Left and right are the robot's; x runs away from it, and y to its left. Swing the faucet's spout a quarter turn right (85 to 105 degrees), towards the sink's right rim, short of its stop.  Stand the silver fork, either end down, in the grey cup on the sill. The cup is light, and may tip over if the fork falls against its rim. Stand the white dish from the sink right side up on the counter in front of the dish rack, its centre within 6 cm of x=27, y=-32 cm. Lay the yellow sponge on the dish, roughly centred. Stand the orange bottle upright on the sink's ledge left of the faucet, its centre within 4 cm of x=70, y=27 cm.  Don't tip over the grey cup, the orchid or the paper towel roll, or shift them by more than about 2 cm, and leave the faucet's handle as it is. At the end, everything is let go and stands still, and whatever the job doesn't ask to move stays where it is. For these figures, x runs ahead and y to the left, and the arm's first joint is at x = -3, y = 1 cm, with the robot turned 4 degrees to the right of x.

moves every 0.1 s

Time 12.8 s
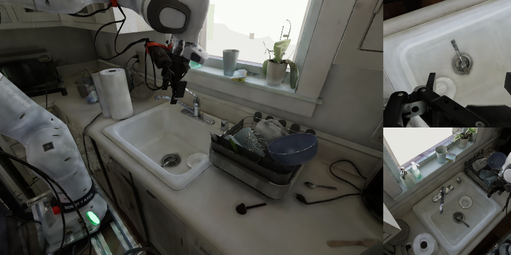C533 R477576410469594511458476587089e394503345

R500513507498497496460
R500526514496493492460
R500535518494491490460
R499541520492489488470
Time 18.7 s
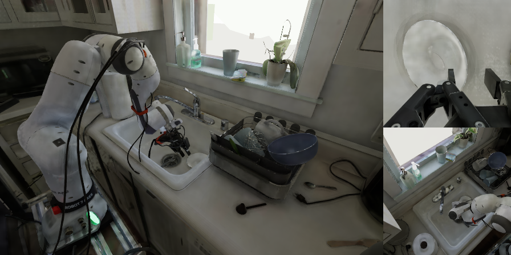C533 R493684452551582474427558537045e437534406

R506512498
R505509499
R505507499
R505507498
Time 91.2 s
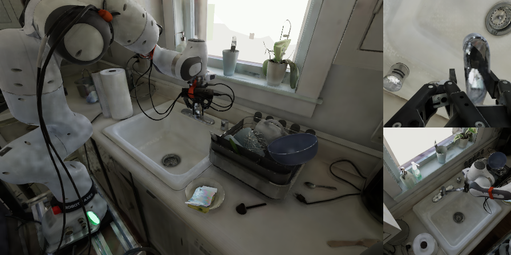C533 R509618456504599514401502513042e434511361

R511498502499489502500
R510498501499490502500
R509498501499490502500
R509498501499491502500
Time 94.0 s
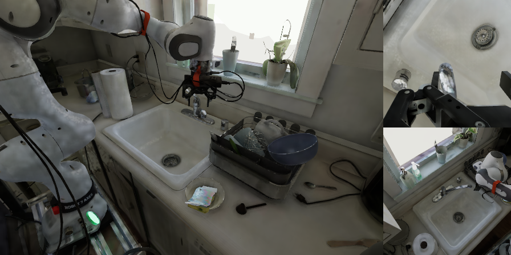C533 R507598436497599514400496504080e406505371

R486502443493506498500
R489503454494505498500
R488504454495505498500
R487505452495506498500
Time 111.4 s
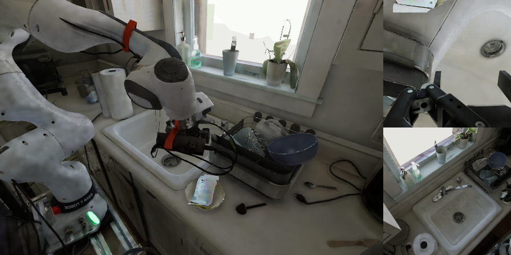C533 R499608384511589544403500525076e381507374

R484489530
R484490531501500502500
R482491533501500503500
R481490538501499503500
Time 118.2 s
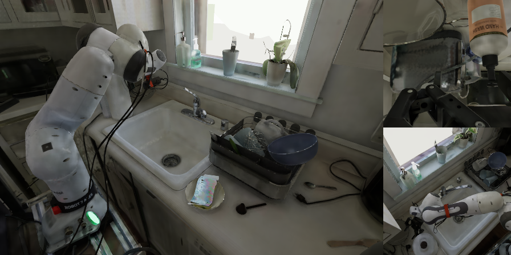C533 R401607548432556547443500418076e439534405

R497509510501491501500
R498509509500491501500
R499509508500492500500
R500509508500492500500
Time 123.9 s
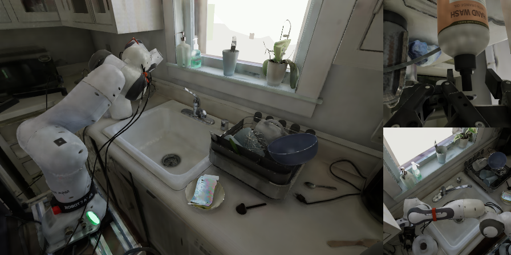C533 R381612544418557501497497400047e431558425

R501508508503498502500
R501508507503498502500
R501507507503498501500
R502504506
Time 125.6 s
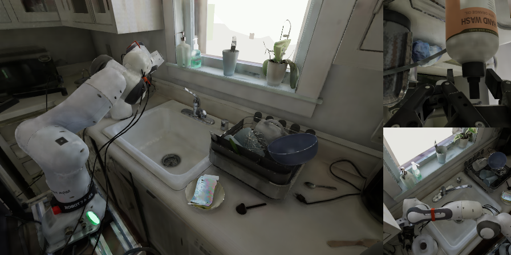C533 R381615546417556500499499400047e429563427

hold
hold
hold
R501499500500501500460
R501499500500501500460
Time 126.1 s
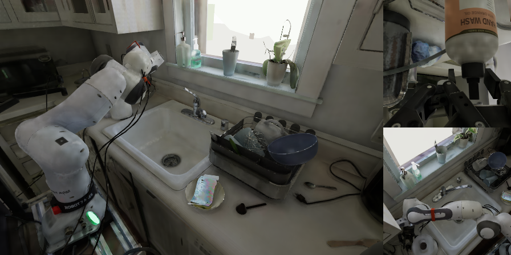C533 R381615546417556500499499400039e430563427

R501499500500501500460
R500498501500501500467
R499499501500501500474
R499499502500501500475
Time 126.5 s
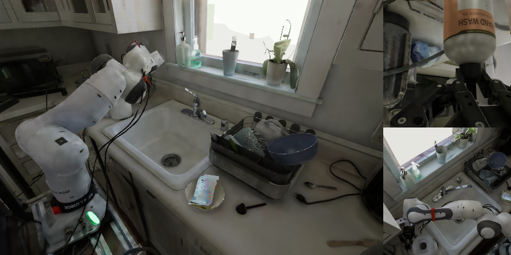C533 R382615546417556500499499400026e430562427

R499499502500501501475
R499498502
R499498502
R499498502
R499499502
R499499501
hold
R502494504
R505489508500501501490
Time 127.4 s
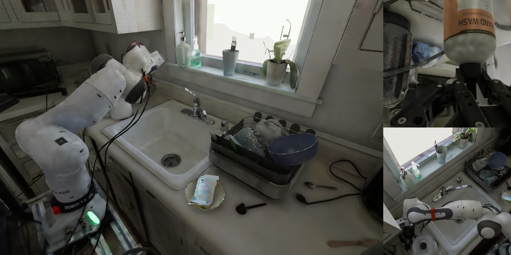C533 R382614546417556501498499400026e430562426

R508480512500504501490
R510473514500506501490
R510468515500507501490
R509464515500508501490
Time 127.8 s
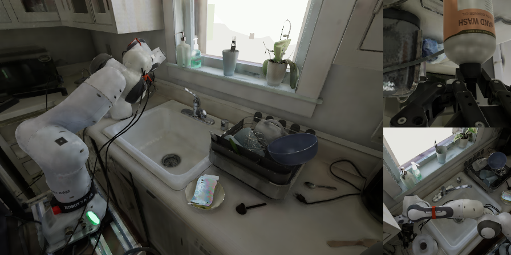C533 R385609550418556506492499400026e430561426

R506471511500506501490
R503480506500503501490
R501489502
R499494502
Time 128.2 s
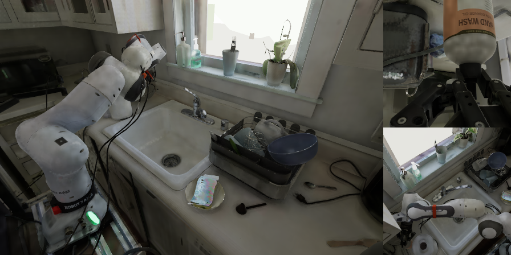C533 R386604551418557509488499401026e430560426

R499495502
R499495502
R499495501
R499496501
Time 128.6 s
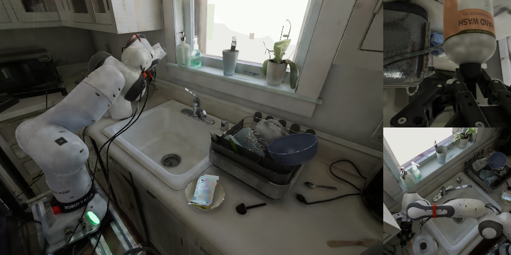C533 R387604552418556510488499401026e430560426

R499497501
R499498500
hold
hold
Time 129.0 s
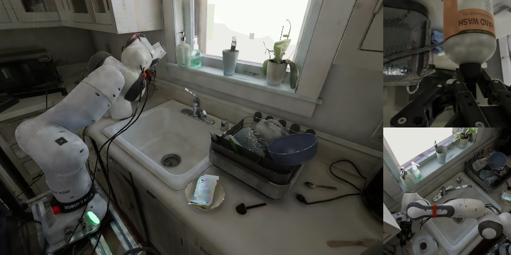C533 R386603552418556510488499401026e429560426

R499502499
R500502500
hold
hold
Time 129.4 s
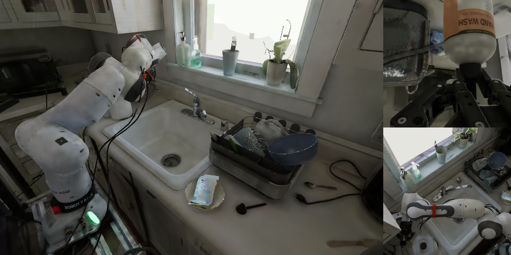C533 R386603552417555509488499401026e429560426

hold
hold
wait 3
R511494501500508499490
R522488502500516499490
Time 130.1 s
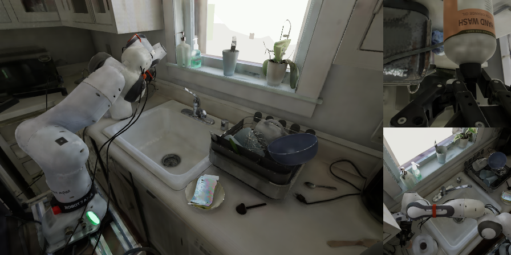C533 R387602553417555512485499401026e430559425

R533484500500523499490
R540484492499526498490
R543489483498527497490
R542497478497527496490
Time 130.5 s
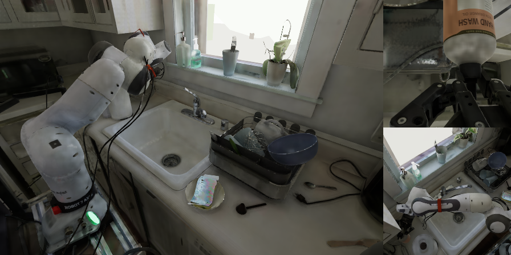C533 R398595557421551534461500408026e437548417

R541504474496528495490
R540508472496528495490
R541511471496529495490
R542511470496529495490
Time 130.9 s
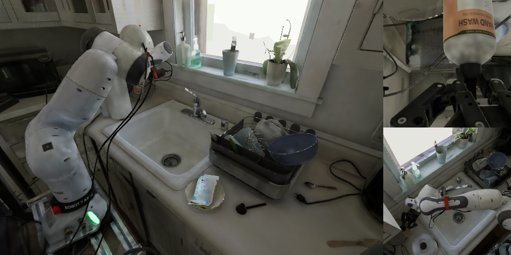C533 R410593555432550553438499422026e440536405

R545512469496529494490
R546512469495529494490
R547512469495529494490
R548512469496529495490
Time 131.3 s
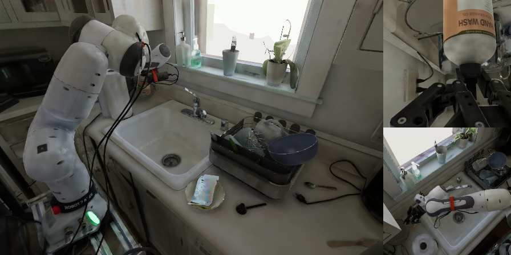C533 R423594552449551569419498442026e439528397

R549512468496529495490
R550512468497529495490
R551513468497528495490
R552512468497528494490
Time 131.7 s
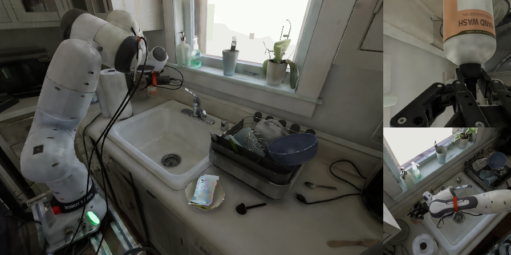C533 R437595548471552580405496468026e438524393

R552512468497527494490
R552511469497527494490
R551510469497527494490
R551510471498527494490
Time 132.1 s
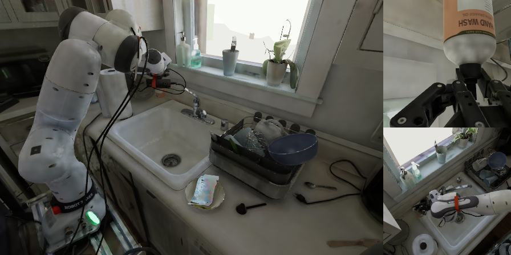C533 R451597543495553585400496496026e439523391

R551511473498526494490
R551512475498526495490e519516503
R549518478498524496490
R544519482499521497490
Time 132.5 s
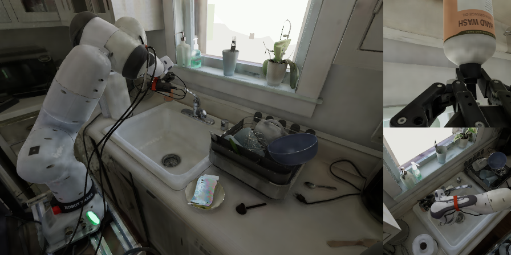C533 R465601537517554582402497522026e444528393

R536516488500517496490
R525516494500511496490e500508512
R516515498500507496490e494503511
R511512498500504495490
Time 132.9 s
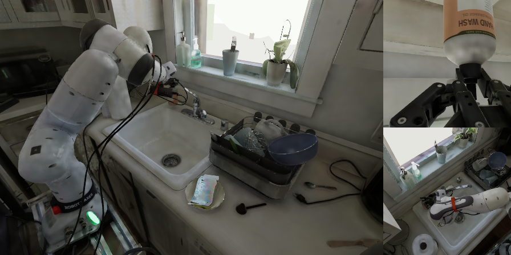C533 R471607536525555580405496532026e447532395

R507508497500502494490
R506505496500502494490e492496504
R507503494499502494490e490493503
R506504492499502494490
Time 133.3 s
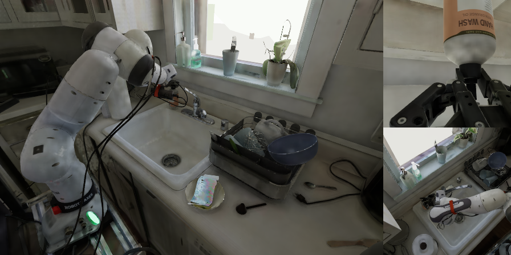C533 R472611537526555580406495533026e446534398

R504503491499501494490
R505502491499501494490
R505503490499501494490e490491500
R505503490499501494490e490491500
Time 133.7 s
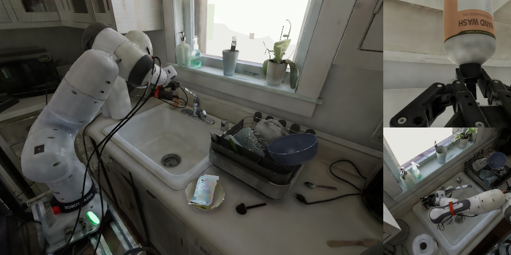C533 R472612538526554580406495534026e446534399

R503501490499500494490
R502500488498500494490
R502500487498500494490
R502500486498500494490
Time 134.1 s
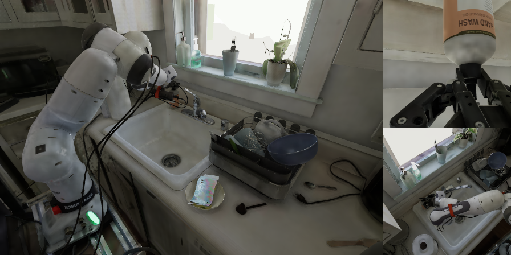C533 R473613538527553580406497534026e445534399

R502500487498500495490
R501500489498500497490
R500500493
R499500497
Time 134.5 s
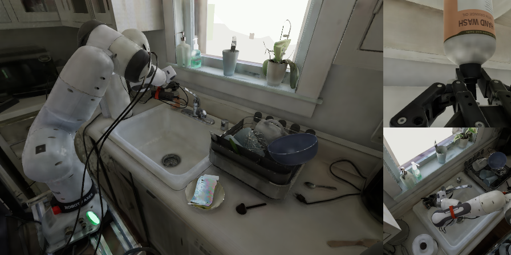C533 R473613535529554579406501534026e443532398

hold
R499499502
R500499503
R500499503
R500499503
R500499503
R500499503
R500499503
R500499503
R500499503
R500499503
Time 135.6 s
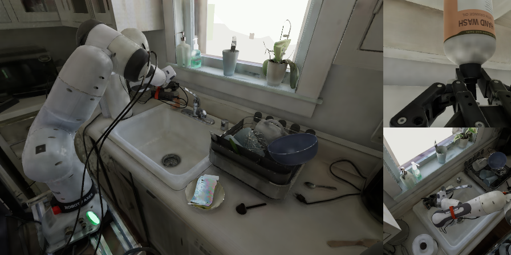C533 R473612535529554579406501534026e443531398

R500500502
hold
R500502501
R499502501
hold
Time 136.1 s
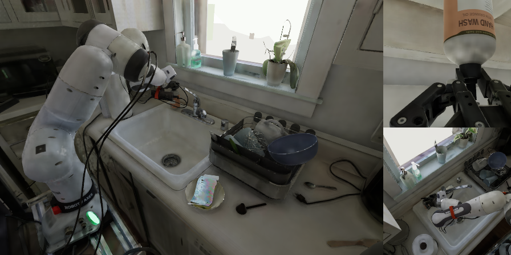C533 R473612535529554579406501534026e443531398

hold
hold
hold
hold
hold
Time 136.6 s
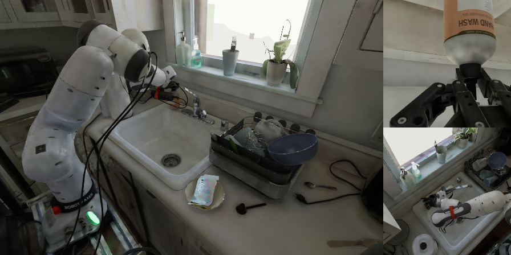C533 R473613535529554579406500534026e443531398

R501500500500500499522
R501500500500500499522
R501500499500500499522
R500502499500500499513
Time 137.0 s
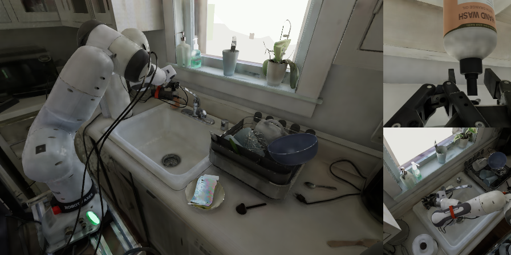C533 R473611536529553580406500534044e443531398

R500504497
R500505497
R500505497
R500504497
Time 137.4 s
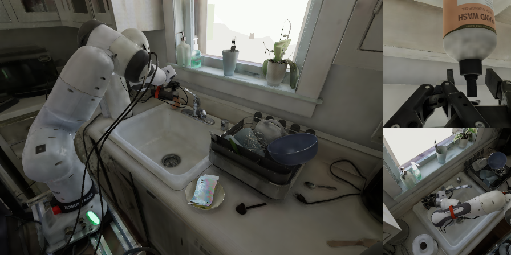C533 R473612536529554579406500534048e443532398

R501503497
R500502497
hold
hold
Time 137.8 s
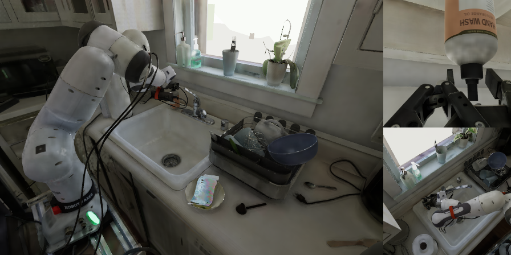C533 R473613535529554579406501534048e444532398

R496491489
R492484479
R485476467497501502500
R479470458494502503500e445444468
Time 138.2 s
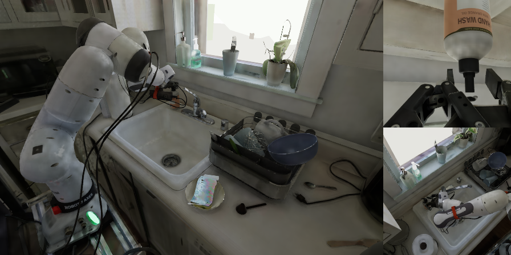C533 R472611532529553580406501534048e444530395

R472465450489504505500e402430469
R465460444488505507500
R473459455492506505500
R480456470496505504500e409462474
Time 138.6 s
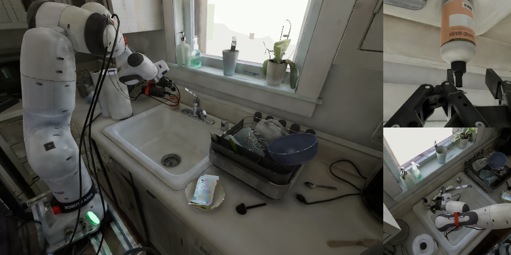C533 R464605520530563571407502537048e420514390

R487469482498503503500e443479480
R494487489497501504500e467490489
R496497495497500504500
R495499499498500504500
